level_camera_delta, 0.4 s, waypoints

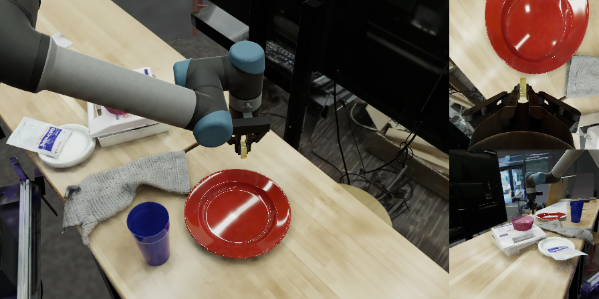R 46 846 772, 0 100 0, -99 0 -12, 13. Camera 924, 0 74 67, 100 0 0

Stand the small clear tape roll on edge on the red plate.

R483515348500500500487
